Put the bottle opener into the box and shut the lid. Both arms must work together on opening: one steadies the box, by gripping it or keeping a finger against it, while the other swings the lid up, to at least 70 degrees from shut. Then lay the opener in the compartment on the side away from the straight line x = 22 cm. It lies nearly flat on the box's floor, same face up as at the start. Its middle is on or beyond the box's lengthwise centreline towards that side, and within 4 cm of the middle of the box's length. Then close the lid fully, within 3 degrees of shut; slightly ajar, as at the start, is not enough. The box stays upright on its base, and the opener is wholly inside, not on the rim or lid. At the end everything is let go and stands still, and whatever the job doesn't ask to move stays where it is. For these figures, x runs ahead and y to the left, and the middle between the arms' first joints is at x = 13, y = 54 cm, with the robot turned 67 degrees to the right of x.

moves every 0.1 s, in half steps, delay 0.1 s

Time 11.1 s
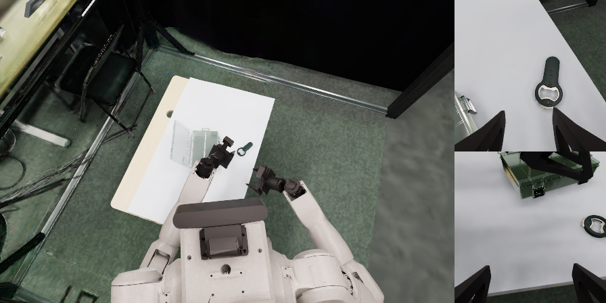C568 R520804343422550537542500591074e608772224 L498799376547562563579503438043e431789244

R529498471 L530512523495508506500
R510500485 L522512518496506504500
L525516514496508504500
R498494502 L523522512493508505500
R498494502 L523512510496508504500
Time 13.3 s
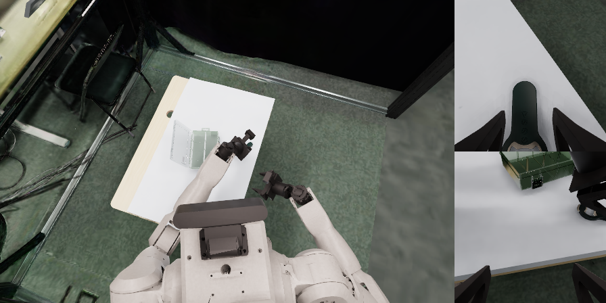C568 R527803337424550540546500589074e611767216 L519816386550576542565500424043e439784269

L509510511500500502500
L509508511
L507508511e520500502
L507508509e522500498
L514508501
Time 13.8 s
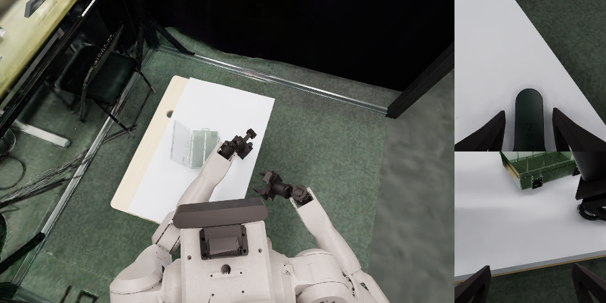C568 R527803337424550540546500589074e611767216 L521818389548576543565501424043e442784271

L508508499498500500492
L502508496498500500492
L500504498500500500485
L500502498500500500485
L500504498500500500485
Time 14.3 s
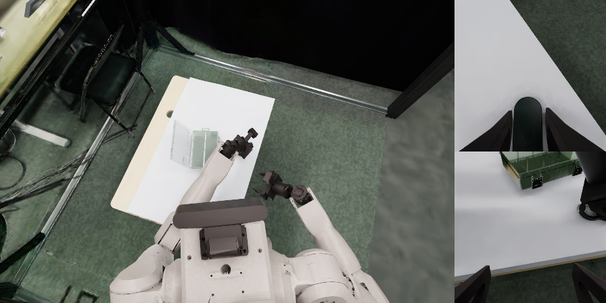C568 R527803337424550540546500589074e611767216 L522819389549576542565501424029e444784271

L498504498500500500485
L498504498500500500492
L500502498500500500492
L500502498500500500492
hold
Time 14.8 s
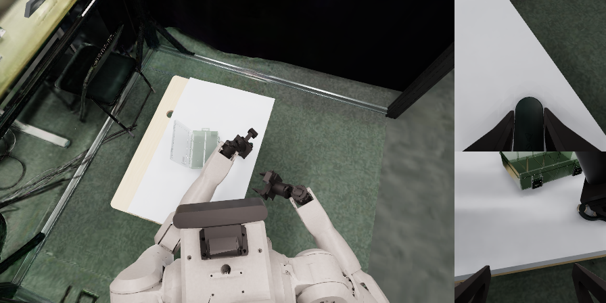C568 R527803337424550540546500589074e611767216 L522819389549576542565501424027e444784271

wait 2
L502474498504496496490
L502444500507490493490
L498424500511484489490
L500416502513484487490
L500426498511486489490
L474450495509480491490
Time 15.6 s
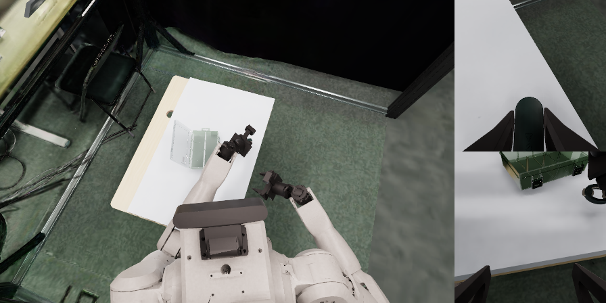C568 R527803337424550540546500589074e611767216 L521806389549570553573502431027e447786264

L448460499509474491490
L454476497507480495490
L454492495504482496490
L442494498504478496490
L442488500504476496490
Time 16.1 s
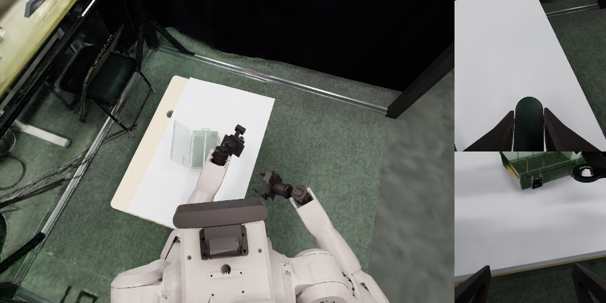C568 R527803337424550540546500589074e611768217 L509800389540564565584502446027e451788254

R481504512500496500500 L438494498504478496490
R464510523500494500500 L436492500504478496490
R457510530500492500500 L436492500504478498490
R454512536500492500500 L438494500502478498490
R444512539500490500500 L440492500502480498490e496502481
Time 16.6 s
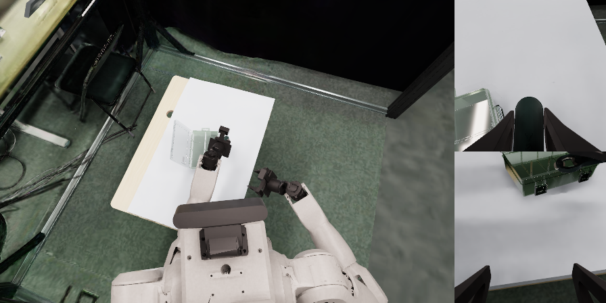C568 R521805341422550537542499591074e610771223 L491800389527562574594502465027e455789246

R434512540500488500500 L438492502502480498490e491502485
R459506532500494500500 L454492501502486498490
R462506534500494500500 L450496501502486500490
R451516533500490500500 L446498501500484498490
R438518536500488500500 L441496502500482498490
